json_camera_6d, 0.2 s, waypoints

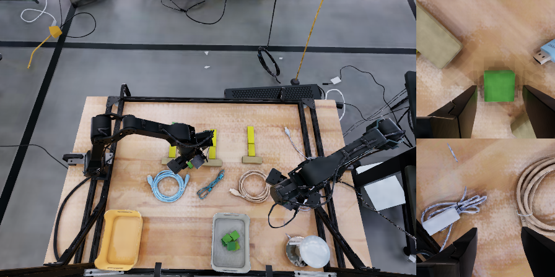R 286 197 917, -2 41 91, -87 -46 19, 37. L -76 102 1068, 7 50 86, -72 62 -31, 37. Camera 1043, 1 -41 -91
{"right": {"position": [0.286, 0.197, 0.917], "rotation": [-0.497, 0.788, -0.364, -0.868, -0.459, 0.190], "gripper": 0.037}, "left": {"position": [-0.076, 0.102, 1.068], "rotation": [0.691, 0.599, -0.405, -0.719, 0.623, -0.307], "gripper": 0.037}}

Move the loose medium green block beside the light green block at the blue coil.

{"right": {"position": [0.286, 0.197, 0.917], "rotation": [-0.497, 0.788, -0.364, -0.867, -0.460, 0.190], "gripper": 0.036}, "left": {"position": [-0.076, 0.107, 1.076], "rotation": [0.695, 0.597, -0.402, -0.716, 0.626, -0.308], "gripper": 0.036}}
